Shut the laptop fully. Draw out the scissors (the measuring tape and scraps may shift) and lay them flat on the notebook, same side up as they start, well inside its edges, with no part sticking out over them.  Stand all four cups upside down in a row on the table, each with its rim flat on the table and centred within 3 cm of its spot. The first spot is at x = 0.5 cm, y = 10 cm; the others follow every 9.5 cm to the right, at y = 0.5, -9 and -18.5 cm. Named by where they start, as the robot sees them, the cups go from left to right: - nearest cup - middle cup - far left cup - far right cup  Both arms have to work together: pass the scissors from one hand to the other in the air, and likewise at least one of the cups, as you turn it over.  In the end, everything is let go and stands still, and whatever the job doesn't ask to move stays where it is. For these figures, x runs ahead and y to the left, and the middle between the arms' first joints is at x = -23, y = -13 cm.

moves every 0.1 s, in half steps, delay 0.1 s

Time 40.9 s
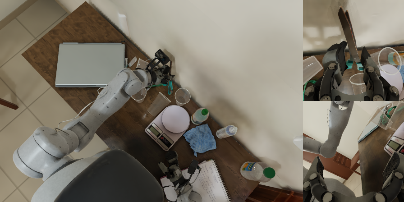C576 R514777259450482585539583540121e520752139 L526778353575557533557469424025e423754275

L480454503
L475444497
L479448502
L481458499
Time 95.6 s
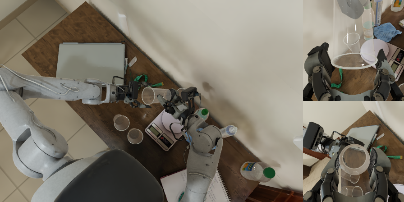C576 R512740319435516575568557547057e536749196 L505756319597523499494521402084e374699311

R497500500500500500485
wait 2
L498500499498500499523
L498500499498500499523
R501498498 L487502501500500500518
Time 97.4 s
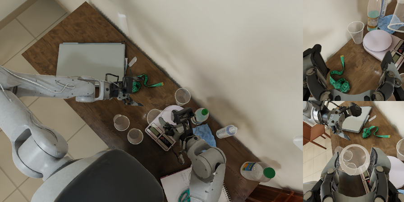C576 R514742295443539572582537544057e541751178 L497761325595530504499516401105e372694310

R483550455492498477490 L539510534491484516500
R484544461494498481490 L537500527493488510500
R484544461494500481490 L541502512493488510500
R482552457494500478490 L547516507491484516500
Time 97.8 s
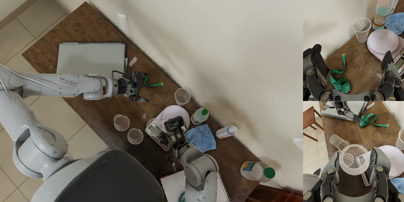C576 R511750288449550570586527543057e541752171 L503764330591541510507511401105e375699311

R484540468495498484490 L541506498494490508500
R484538468495498484490 L543504492494490508500
R483546463495500479490 L548518488492486514500
R478554456494498478490 L558516478491488513500
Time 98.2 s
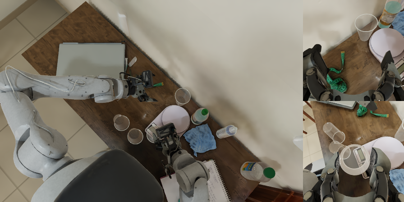C576 R508758281457558569589516542057e540752165 L510768331584551517516507401105e381708312

R478552456493498480490 L554518480491488513500e554566498
R479548465494498481490 L549516487492488511500e554560495
R475546469493498482490 L547512487493488510500
R476542475495500486490 L540512490493488510500
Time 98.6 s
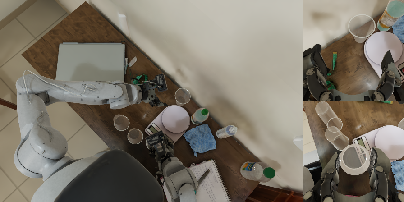C576 R504768274466567566590504543057e539752158 L520773327577561521524502403105e391720312

R474540478497498490490 L538512488494490508500
R476538482 L533512492495492506500
R479532485 L528510493495494506500
R490522490 L517506497498496503500
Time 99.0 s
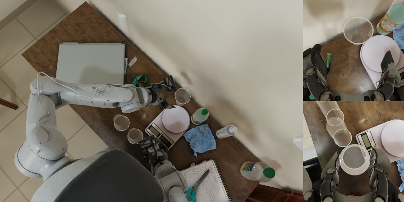C576 R499775271469569565590500543057e536752155 L526777325571567523531500405105e401726312

R493520490 L516502499498496503500
R493520492 L514506498499496504500
R493520492 L515502496
R495516494 L510502497499498502500
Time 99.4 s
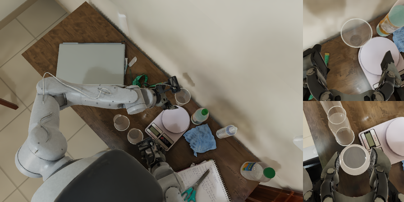C576 R497778269469569565590500543057e535752153 L529778324569569524533500406105e405728313

R498514493 L507502500
R498514493 L507502500499498502500
R498512496 L504502501
R498512496 L506500502
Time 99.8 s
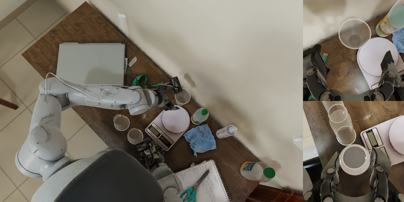C576 R496780268469569565590500543057e535752152 L530779324567570524534499406105e407729312

R496512495 L504500501
R498510496
R501508496
R504504498
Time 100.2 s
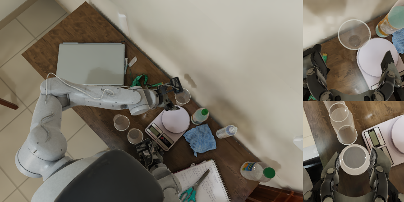C576 R495781268469569565590500543057e534752151 L531779323567570524534499406105e408729312

R503504500
R503502500
R503502500
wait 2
R501508498 L506504502
R501514498 L511510506
R502528497 L522520507
R501536496 L532530511
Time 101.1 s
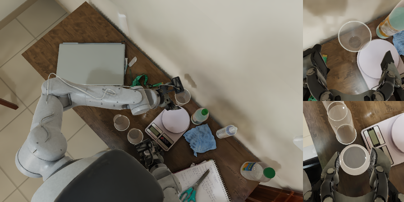C576 R495783268469570565590500543057e534752151 L532780324567570524534499406105e410730312

R502540494 L541538512
R499534494 L544542515
R501522496 L539536511
R498512496 L530528510
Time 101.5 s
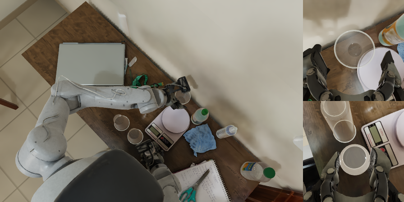C576 R496790267469570565590500543057e534751149 L540787327567570524534499406105e417733310

R500506497498500499529 L518516506
R500506497498500499529 L510510503
R498494499498500499522 L504504501499500502463
R498480499500500500505 L500500500499500502463
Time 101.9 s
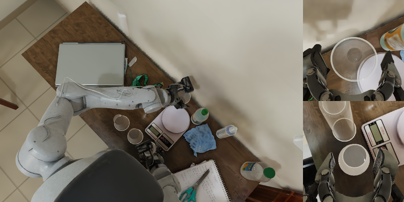C576 R496791267470571564590499543081e534751149 L544791328567570524535499406100e422734309

R502456501502500504500 L500494500500500500474
R509440502504502508500 L500490500500500500482
R524432501508504513500 L497472500500500500482
R534432495510504520500 L495456504500500500482
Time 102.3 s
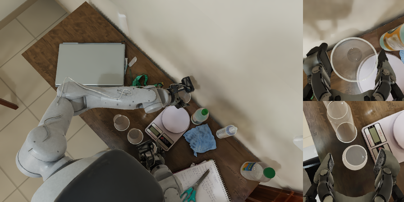C576 R497783267467568565591503542084e535750148 L544790328566571524535499406087e422733310

R547440490513504527500 L494440505
R554448488513506532500e510470450 L490434503e487492508
R563456492512508534500e505474456 L488438496e484494505
R564462497513508537500 L487448491498500496490
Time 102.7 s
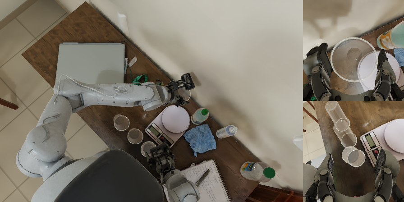C576 R504770265455553572589519541084e538746142 L542779328566571524535500406087e420731312

R566464509514508535500 L483460485494500491490
R567468514512508534500 L482464484492498487490
R565466520514508535500 L479468482487498481490
R567466527514508535500 L480466480482498474490
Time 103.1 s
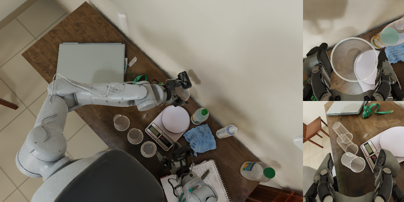C576 R514763266448535577584536540084e539743138 L540771326570568522535495406087e415730312

R565464530514508538500 L477468483478496469490
R565462530516508536500 L479468482477496468490
R565462530516508536500 L476470482477496468490
R563460529516508536500 L476470482478498469490
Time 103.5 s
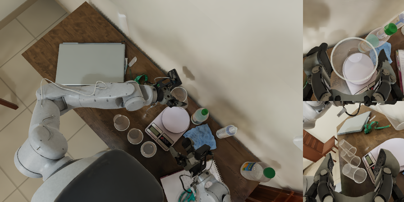C576 R528755272445510583572555541084e540745143 L537762321585551514532471410087e403733307

R560462529514508535500 L473474483478498469490
R559464528513506532500e495520541 L471474481477496468490e448520452
R553466526513506532500e495518541 L470478480477496468490e452520447
R551466525515506531500 L471478479477496468490
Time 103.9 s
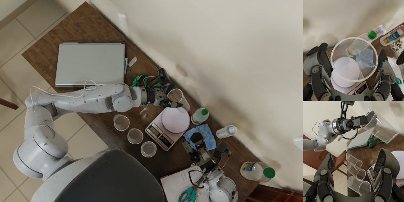C576 R538749276448492585560567544084e541748149 L533756318594534509525453415087e393735301

R546470522513506527500 L470478480477496468490
R541472522511504526500 L471476479477496468490
R526474519509504524500 L470476480475496469490
R514476518509504522500 L471476479475498469490
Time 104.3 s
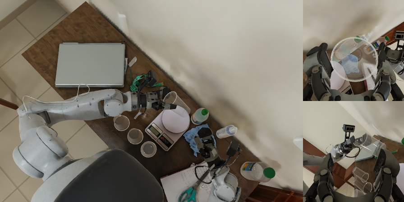C576 R549742281456473585546575548084e540750156 L528749313599509508512433427087e385738291

R500478517509502519500e472520524 L473476480477498468490
R491478516509502519500e466522522 L473478483477496468490e486518448
R486478512509504519500 L472480484477496471490e490518446
R484484508507502515500 L475482487480496473490
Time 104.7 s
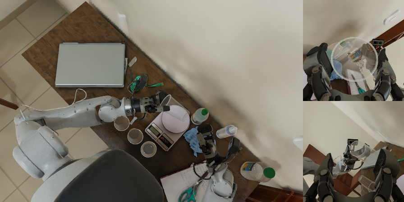C576 R548739284462463585537577551084e537753160 L523742308599486509495421439087e382740283

R489488504504500508500 L485492494489498484490
R492490504502502507500 L488494493489498487490
R491490506502502507500 L487488491487498483490
R492492504504500505500 L489492492489498487490
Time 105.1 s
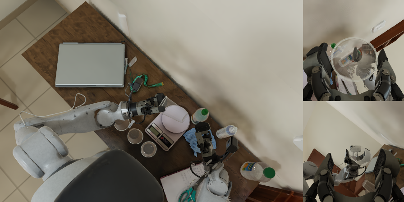C576 R547737285465459584533578552084e534754161 L519739306596474512484417446087e381742277

R495494504e481508509 L490494493492500491490
R496494502502500504500e481508509 L490492493493500490490
R499496502 L490494493493500490490
R497496500 L494498495495500494490
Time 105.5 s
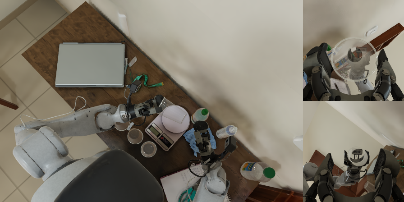C576 R545736286466457584531579553084e531756162 L517736305593467514478416450087e381743274

R500496500 L494498495494498495490
L494494495493498492490
L495496494495500494490
L497498498
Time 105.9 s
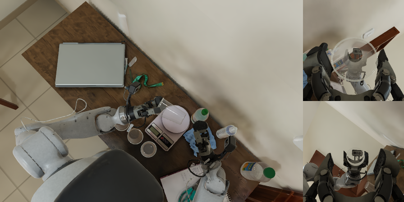C576 R545736286466457584531579553084e531756162 L516735304592463516474415453087e381744272

L496500499497500498490
Re488504503
Re488504503
hold
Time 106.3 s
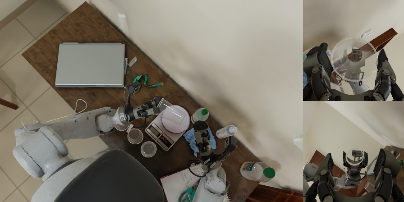C576 R545736286466456583531579554084e530756163 L516735304591462517473415454087e381744271

hold
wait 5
R492500504
R485500507
R471498516
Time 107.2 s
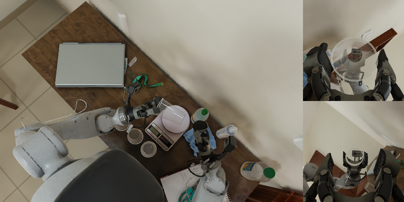C576 R545736286466457584531579553084e529756163 L516735304591462517473415455087e381744271

R461498523
R446498530
R441498533500498500500
R442498532
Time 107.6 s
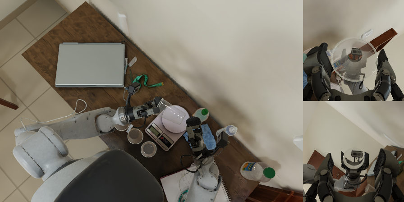C576 R537736291466457584532579553084e525758166 L516735304591462517473415455087e381744271

R450496528e465510524
R463496520e470508517
R475496514
R488498506500500500460
